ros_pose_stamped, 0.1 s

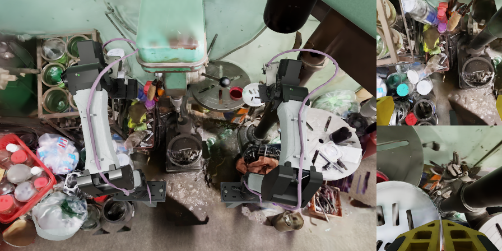R 338 -279 638, 65 -11 -75, 8 -97 22, 2. L 276 269 704, 51 2 -86, 1 -100 -2, 94. Camera -157 28 1288, 46 0 -89, 1 -100 1
right_pose: {position: {x: 0.3380, y: -0.2792, z: 0.6378}, orientation: {x: 0.932, y: 0.078, z: 0.343, w: 0.090}}
right_gripper: {position: 0.0017}
left_pose: {position: {x: 0.2762, y: 0.2692, z: 0.7040}, orientation: {x: -0.964, y: 0.000, z: -0.265, w: 0.011}}
left_gripper: {position: 0.0944}

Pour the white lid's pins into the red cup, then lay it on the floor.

right_pose: {position: {x: 0.3621, y: -0.2615, z: 0.6385}, orientation: {x: 0.927, y: 0.155, z: 0.329, w: 0.093}}
right_gripper: {position: 0.0000}
left_pose: {position: {x: 0.2761, y: 0.2691, z: 0.7041}, orientation: {x: -0.964, y: 0.000, z: -0.265, w: 0.011}}
